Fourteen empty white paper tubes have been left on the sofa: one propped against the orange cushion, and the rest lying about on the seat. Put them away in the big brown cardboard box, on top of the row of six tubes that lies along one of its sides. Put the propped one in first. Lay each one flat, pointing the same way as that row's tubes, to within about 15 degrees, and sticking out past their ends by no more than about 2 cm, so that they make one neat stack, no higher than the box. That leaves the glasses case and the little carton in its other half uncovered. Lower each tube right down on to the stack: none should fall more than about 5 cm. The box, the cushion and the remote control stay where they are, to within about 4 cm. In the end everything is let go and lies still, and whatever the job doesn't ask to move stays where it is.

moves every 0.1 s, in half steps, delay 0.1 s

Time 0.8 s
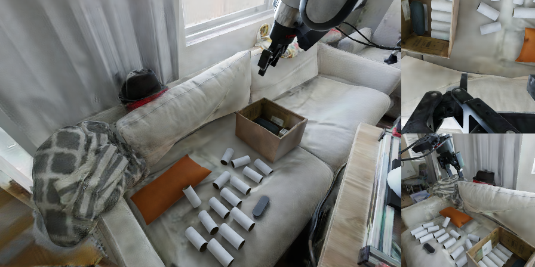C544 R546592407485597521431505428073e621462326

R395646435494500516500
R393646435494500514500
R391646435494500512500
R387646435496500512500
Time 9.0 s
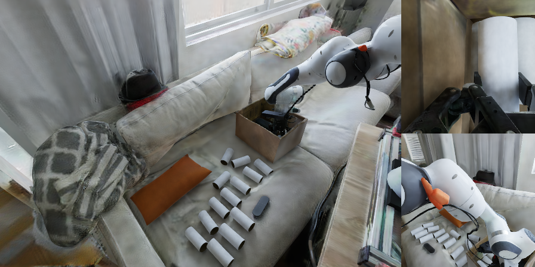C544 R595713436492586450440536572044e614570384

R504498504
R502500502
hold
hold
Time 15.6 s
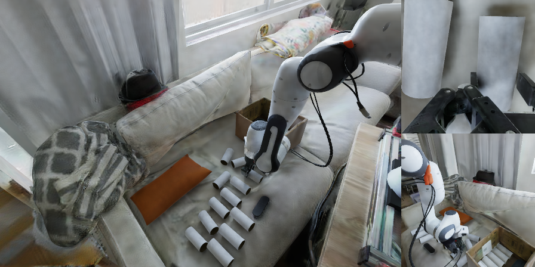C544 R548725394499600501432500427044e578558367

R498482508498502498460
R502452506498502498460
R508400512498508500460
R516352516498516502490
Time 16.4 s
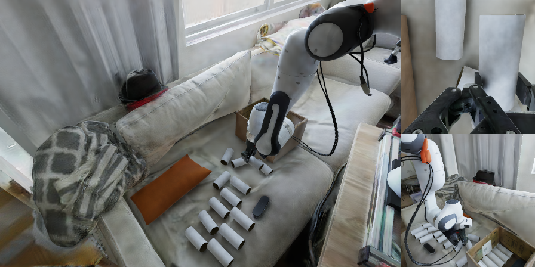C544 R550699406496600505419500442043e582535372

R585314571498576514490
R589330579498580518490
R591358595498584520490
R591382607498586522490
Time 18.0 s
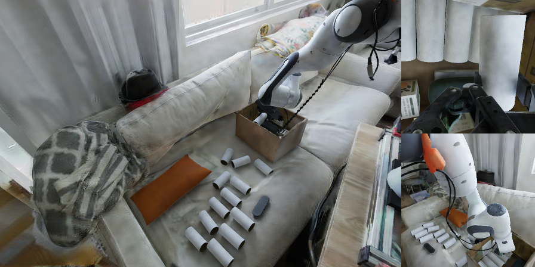C544 R573701468480595523437470571043e609552387

R465596550504512506490
R474572544504508504490
R482544536502506504490
R486524528
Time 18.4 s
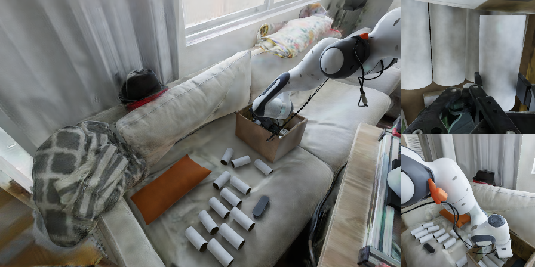C544 R571711471480595525439468573043e607567383

R488510522
R492504516
R494502510
R496502508
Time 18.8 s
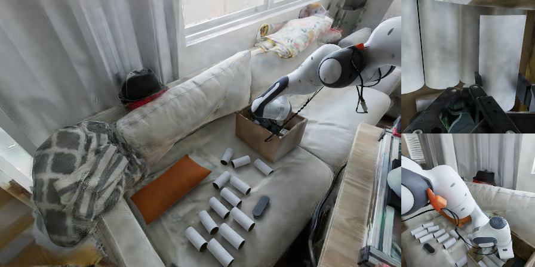C544 R570712474479595525440467573043e607572381

R498502504
hold
hold
hold
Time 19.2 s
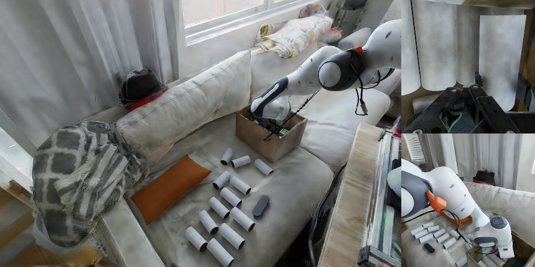C544 R569712474479594525441467574043e607573381

hold
hold
R500498498500500500514
R500498498500500500510
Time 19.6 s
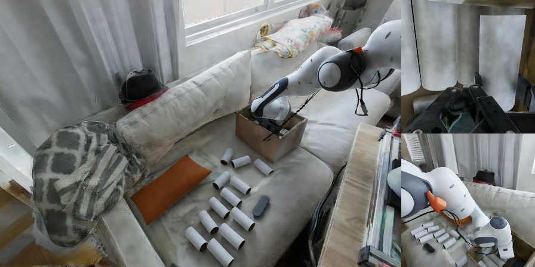C544 R569712474479594525441467574045e607573381

R504478494500500500510
R506456490
R510422478500496498500
R514392462498492496500
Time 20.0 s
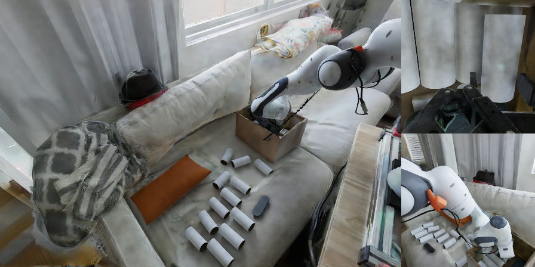C544 R570710475480594527441467573053e606568382

R511364438498478490500
R509344414496466484500
R501334378496450478509
R496330348494440472509
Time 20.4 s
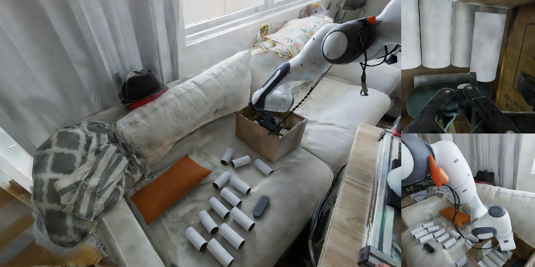C544 R569693472482595527431469565055e604548385

R490348312494428466508
R490370286494422460500
R490404278496418458500
R488430280496416460500
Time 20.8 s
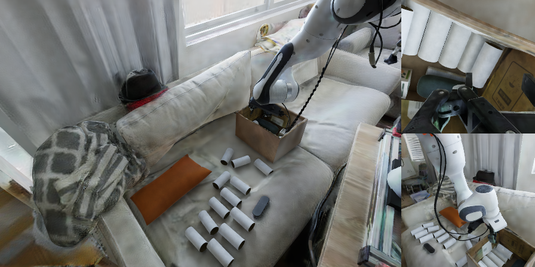C544 R563676450490598519409483537063e595524380

R490468290496416462500
R494498304496414464500
R508542326494414466500
R516578344494414466500
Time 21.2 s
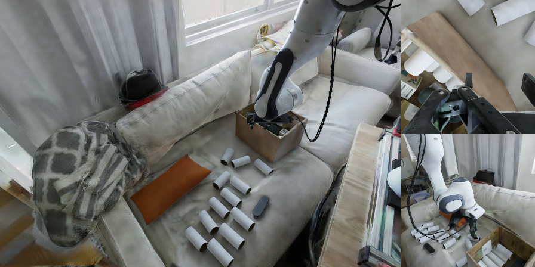C544 R559678417504599512400505492063e579518367

R531618376494416470500
R539652402494418472500
R539664438494430478500
R534668468494440482500
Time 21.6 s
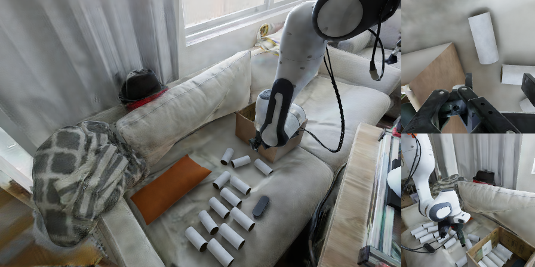C544 R565697400515598510412518457063e570530360

R518642494496456490500
R508616508498470496500
R496572510500480500500
R490540508500486502500
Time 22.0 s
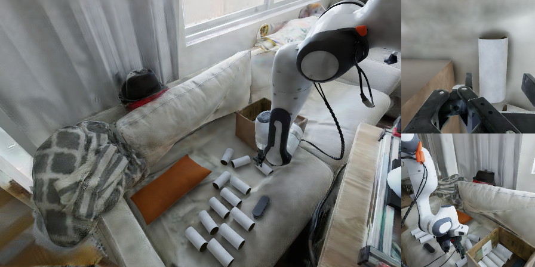C544 R569713400519598511418521446063e568544360

R488516504500490504500
R488504500500492502500
R492500498498492502500
R494500494498492502500
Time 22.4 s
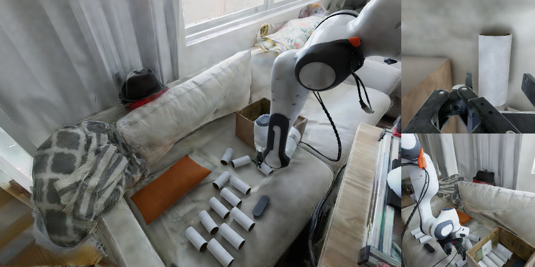C544 R568715401518598512419521445063e569548359

R498502494498494502500
R498500494
R498500494
R498500494
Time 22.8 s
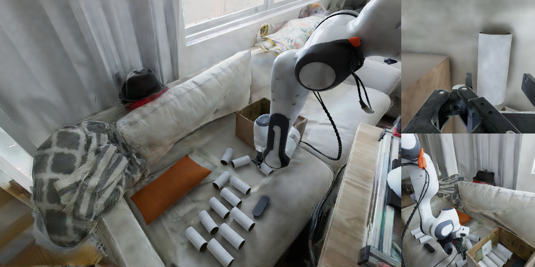C544 R567715401518598512421521443063e569548359

R500500494
R502500496
R502500496
hold
